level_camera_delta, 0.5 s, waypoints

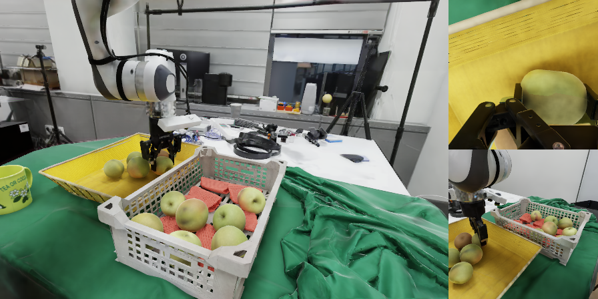R -186 306 660, 0 100 -1, -62 -1 -78, 65. Camera 357, 2 34 94, 100 -5 0

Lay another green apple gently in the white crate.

R564391475509528492460
